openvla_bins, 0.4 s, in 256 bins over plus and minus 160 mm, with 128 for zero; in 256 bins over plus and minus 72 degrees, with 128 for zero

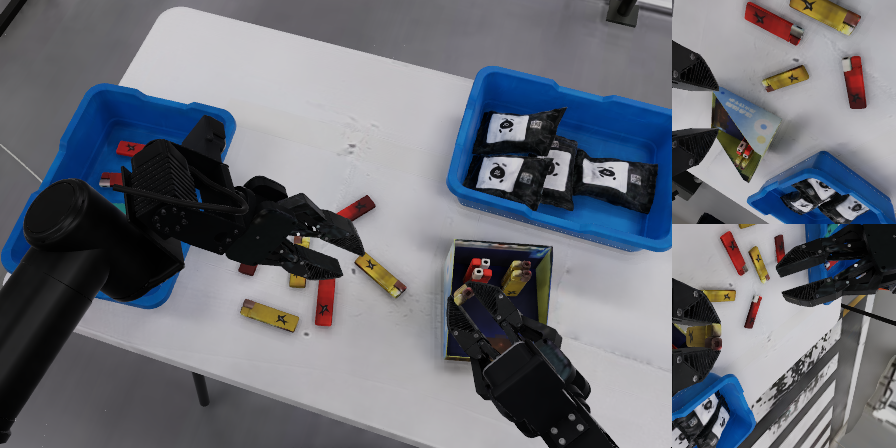R 146 85 718, -33 -52 78, 75 -65 -12, 23. L 8 37 779, 70 31 64, 65 -65 -40, 36. Camera 874, 0 -44 -90

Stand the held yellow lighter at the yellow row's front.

172 135 160 106 129 178 28 80 130 168 166 107 158 88
